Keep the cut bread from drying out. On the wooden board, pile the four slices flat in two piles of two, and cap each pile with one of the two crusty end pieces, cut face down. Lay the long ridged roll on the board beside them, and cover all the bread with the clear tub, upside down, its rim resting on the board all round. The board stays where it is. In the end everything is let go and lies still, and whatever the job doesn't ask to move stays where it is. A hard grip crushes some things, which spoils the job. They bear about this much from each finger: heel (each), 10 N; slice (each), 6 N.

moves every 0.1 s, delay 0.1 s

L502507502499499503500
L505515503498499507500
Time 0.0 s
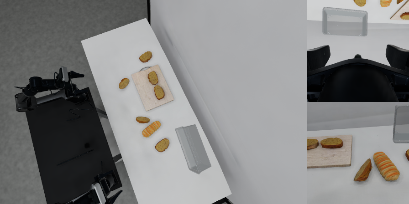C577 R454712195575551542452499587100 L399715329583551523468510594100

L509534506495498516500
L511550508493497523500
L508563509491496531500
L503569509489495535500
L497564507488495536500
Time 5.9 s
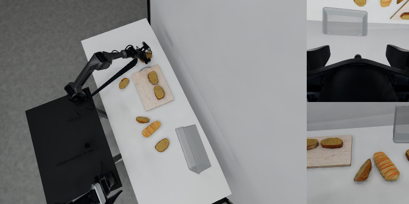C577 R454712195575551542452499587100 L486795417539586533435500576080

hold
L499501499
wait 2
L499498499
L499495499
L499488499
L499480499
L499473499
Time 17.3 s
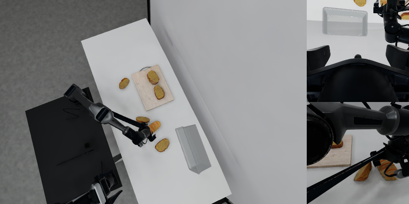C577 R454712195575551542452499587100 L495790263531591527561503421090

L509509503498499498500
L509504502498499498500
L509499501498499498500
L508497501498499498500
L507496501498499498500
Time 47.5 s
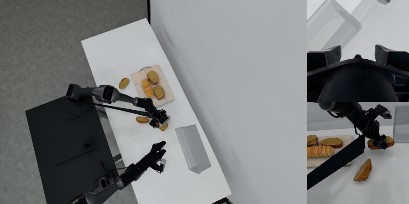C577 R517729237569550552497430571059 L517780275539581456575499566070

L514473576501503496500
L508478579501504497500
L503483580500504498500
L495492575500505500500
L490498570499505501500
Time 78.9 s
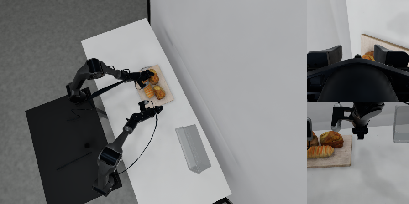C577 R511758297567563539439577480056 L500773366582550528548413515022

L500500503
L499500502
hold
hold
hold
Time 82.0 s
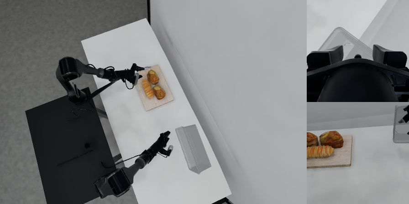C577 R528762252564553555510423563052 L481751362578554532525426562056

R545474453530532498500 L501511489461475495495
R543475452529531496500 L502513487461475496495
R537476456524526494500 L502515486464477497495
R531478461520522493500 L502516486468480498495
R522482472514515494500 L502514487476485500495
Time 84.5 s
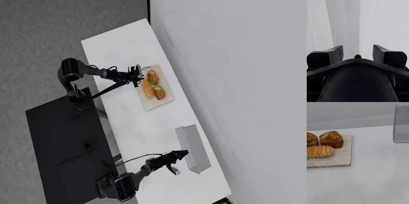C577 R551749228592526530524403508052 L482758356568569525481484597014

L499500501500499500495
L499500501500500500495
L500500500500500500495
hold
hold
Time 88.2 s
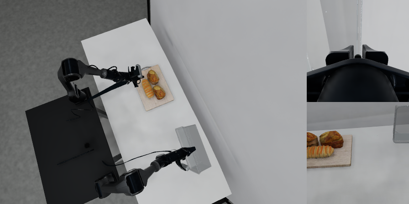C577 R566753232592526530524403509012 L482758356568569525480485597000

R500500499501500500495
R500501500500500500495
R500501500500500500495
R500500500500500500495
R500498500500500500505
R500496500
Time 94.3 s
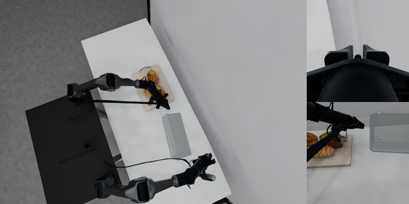C577 R587750222565563543562424517014 L529771299561550439449466421000

R458549468498476524494 L499496497497500501500
R446542471500479525495 L499497498
R437530479502483525500 L499498498
R432522484503487525500 L499498498
R438512490503491521500 L499498498
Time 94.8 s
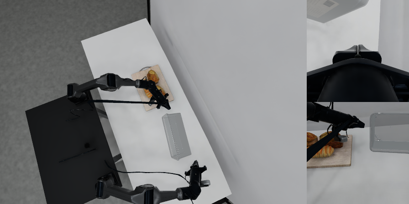C577 R569770209527578556576447537000 L529770299562549438450464421000

R447500494503493517500 L499498498
R464493497503496510500 L499498499
R476491498502497507500
R487492498502498503500
R493491499
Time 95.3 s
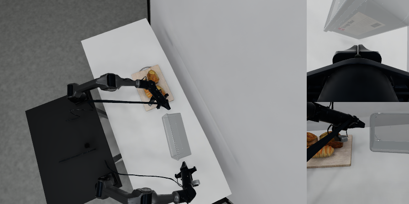C577 R552773207508580559582461542000 L529770299561548438450462422000

R496492498
R498491499
R498491499
R498491499
R498492499
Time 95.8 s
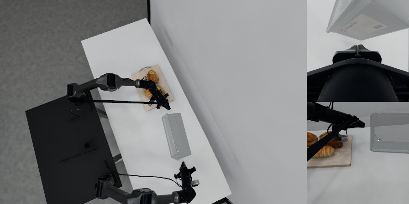C577 R551773207506580559582462543000 L529770299561548437450462422000

R499495500
R500498501
hold
hold
R500502503 L502502498499499501500
R500504506 L503504495
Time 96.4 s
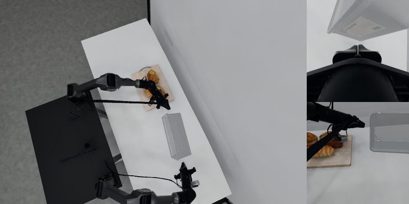C577 R551771207506580560582462543000 L529770299561548437450462422000

R500509512 L505509489498497502500
R501514517 L508513483497496503500
R500516523 L510515476497494504500
R498518528 L511515473497494504500
R497514526 L511509475498495503500
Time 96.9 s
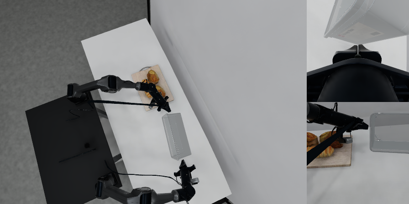C577 R551773211507579560582461542000 L530773294562548438455457422000

R497510523 L510504479499496501500
R498506516 L508500486500497500500
R499504512 L506500489
R498502511 L503500488
R498501511 L502501488
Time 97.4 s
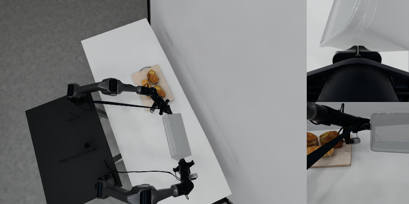C577 R550775216507580560583462541000 L533774289564549440460455420000

R497501511 L501501487
R497501511 L501501487
R497501511 L500501487
R497501510 L500501487
R497501510 L499501487
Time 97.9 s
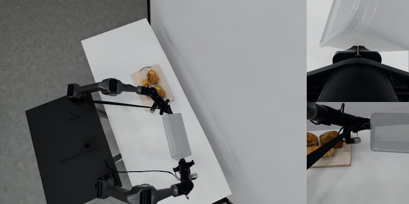C577 R550775216508580559583461541000 L533774290565549441461455420000

R496501509 L498501487
R496501508 L497501488
R495501508 L496500488
R495500508 L496500488
R495500507 L496501489
R496500507 L496500489
R496500507 L496500489
R496500507 L496501489
R496500507 L497500489
R496500507 L496500489
R496500507 L496500489
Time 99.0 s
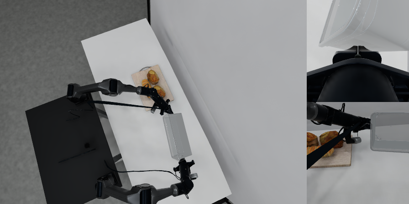C577 R551775217509580559583461541000 L534774290565549442461456419000

R496500507 L496501489
R495501507 L496500489
R496500507 L496501489
R495496507 L496496490
R495492507 L495492491
R490483510502495499500 L490483495503505499500
R486474512502492497500 L484475498506507497500
R477467517503486492500 L475466504510510493500
R472464523505482489500 L470460510514513489500
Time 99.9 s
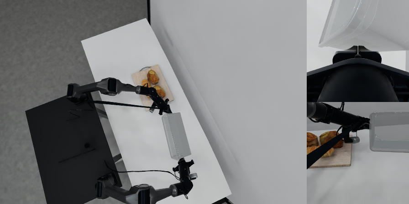C577 R549772217509580559581460543000 L531772291564552443459460418000

R467464528507479486500 L464459516517516486500
R466465531508478484500 L461461519518518485500
R465466533508478482500 L459463520519520485500
R467467533507478481500 L457466520520521485500
R469467534507478480500 L457468521521522485500
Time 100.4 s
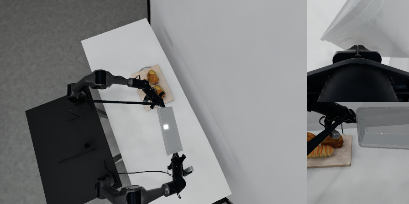C577 R535760227506575566557443559000 L518759300562557445440489421000

R470468534508478480500 L457470522521523484500
R471469536509478479500 L458472524522524484500
R472470537509478478500 L458473526522525484500
R473471539509478477500 L459476529523526484500
R474472541509478476500 L460478531524526484500
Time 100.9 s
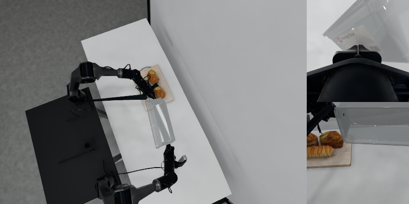C577 R523750240504568574521427565000 L504748313559562448422526443000

R476474544509478475500 L462481534525527483500
R478475545509479475500 L464483536526527483500
R481478548510479474500 L466486539527528483500
R483479549510479474500 L468488541527528483500
R486482551510480473500 L471492544528529483500
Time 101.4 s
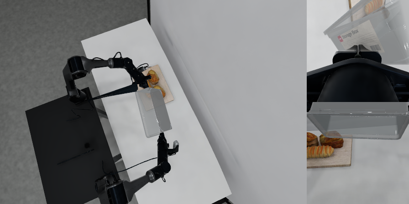C577 R513744258501559581478421558000 L492741330556568453420558489000

R489486552510481474500 L474494545528529484500
R495490554510482473500 L479496546529530484500
R499492554510482473500 L483496546529530483500
R503495555510483473500 L487499546529531484500
R505496555510484474500 L490503546529530485500
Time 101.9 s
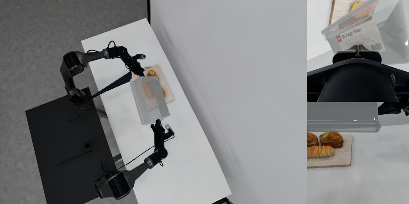C577 R508743279497550587440430538000 L484740350554575462440566545000

R506499554510485475500 L493508546528530487500
R506501554509485475500 L495510546528529487500
R508503553509486475500 L498511545528529488500
R510504553509486476500 L500512545528529489500
R509503548508488478500 L502512541525526490500
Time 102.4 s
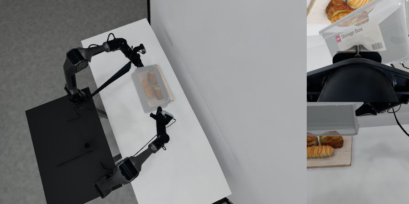C577 R510747300494543590416450518000 L483744370554580472478545587000

R508503543507489480500 L502511537522523492500
R505500532506492485500 L502508527516516494500
R503497523505493488500 L501505518512512495500
R501494513503495491500 L500502509506507496500
R500491508502496493500 L500500503502504497500
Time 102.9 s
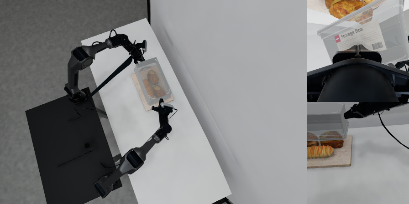C577 R513752313492538592407464507000 L484749382554582480505521598000

R499490505502497495500
R499490505502497495500
R499490504502497495500
R499490504502497495500
R498491503502497496500
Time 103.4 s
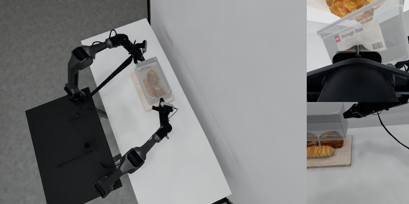C577 R514752314492537592406467505000 L484749383554582481507518598000

R497494502501498498500
R497497501 L500500498
R497498501 L500501498
R498498501 L499501497
R499498501 L499501497
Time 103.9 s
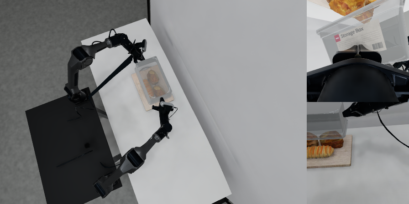C577 R514751315492537593405469504000 L484749384555581480507519598000

R499498501 L499501497
L499501497
L500501497
L500501497
R498501500 L499503497500501501500
R498503501 L498505496500502501500
R496509500500499500500 L497512496501505502500
R495514500 L495518495502507502500
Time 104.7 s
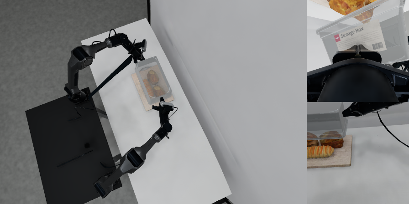C577 R514750315491537593405470503000 L484749384555581480508518598000

R495523500500498501500 L496526495504509503500
R495531501499498502500 L496531495505511503500
R496537501499498503500 L498534496506513504500
R498537501 L499536496506514504500
R499533502500499502500 L500535496507514504500
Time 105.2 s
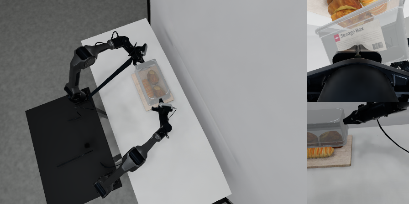C577 R512760314489538592404471500000 L482759383550584478519514597000

R499530502 L502531496507514503500
R499526501501499501500 L503526496507513502500
R499523501 L503523496506513502500
R498520501501499501500 L503520495505511502500
R498517500 L503518495505510502500
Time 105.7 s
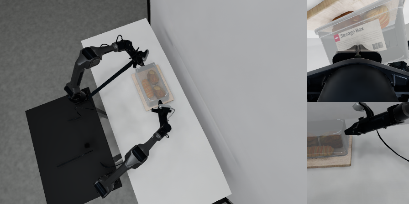C577 R512772314487539591404471498000 L481772384544587477534508594000

R499512500501499502500 L502513494504508501500
R500508500 L503509494503506501500
R500504500 L503506494502504501500
L502505493501503501500
L502505493500503501500
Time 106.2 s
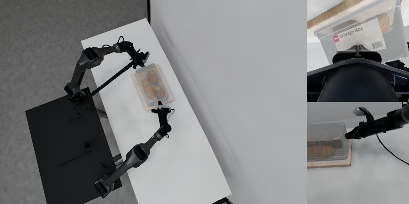C577 R511776314485538591404471497000 L481775384542588477539505592000

L502505493500503501500
L502505493
L502505493
L502505493
L502505493
L502505493
L502505493
L502505493
L501505493
L501505493
R502502499 L501505494
R503502499 L501505496
R506503496 L500504499
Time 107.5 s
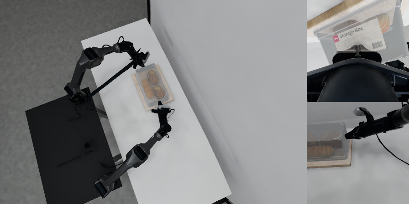C577 R511776315485538591404471496000 L481775384542588477540504591000

R509504493 L498504502
R514502486 L495501508
R518500480 L492497515
R523492471498503501500 L487488526
R529484463498504501500 L483480537502498501500
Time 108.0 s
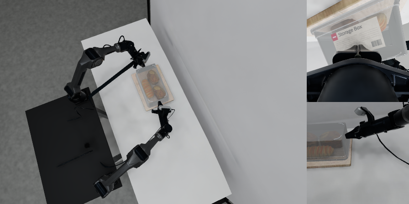C577 R511775314481536591405470492000 L482774383541587473544507590000

R534474453497506500500 L477469550505496500500
R538470445497508501500 L472463560508493499500
R534467440496509501540 L464456563510492498540
R527464440496509501540 L460450560511491498540
R516468446495508501540 L459453550511491498540
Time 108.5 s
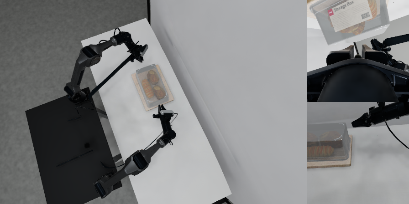C577 R512758303478534591405470488022 L478761391543586472546507589022

R510472451496508501528 L459458543511491499528
R510485459496508501515 L464471535509492500515
R512494465496508501505 L468483529507493501505
R518505472495508501500 L474494527506494502500
R521510477495509501500 L478499526506494502500
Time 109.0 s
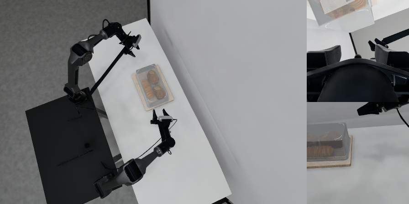C577 R508743293478534591405471488060 L470746397547586478542500591060

R524513479496509501500 L481501527506494502500
R524514479496509501500 L481501527506493502500
R525514480496509501500 L482501528506493502500
R525513480496509501500 L482501528506493502500
R522511484496508501500 L486501524505494501500
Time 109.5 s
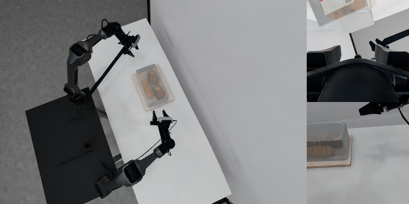C577 R509744291479535591405470489060 L468746398546586479542500591060

R514509490497505501500 L492500517504496501500
R506505496498503501500 L497500509502498500500
R501504499 L501499502
R500502500 L502499500
L502499500
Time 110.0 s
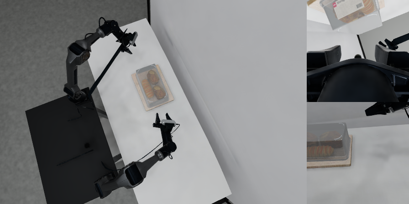C577 R514746287484537591405470496060 L464747404546588484538497592060

L502499500
hold
hold
hold
hold
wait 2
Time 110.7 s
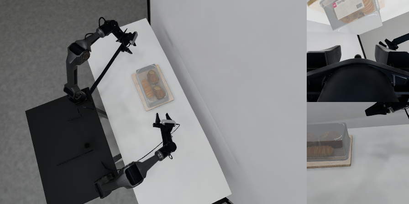C577 R514746287484538591405469497060 L464746404546588485538496592060

hold
hold
hold
hold
hold
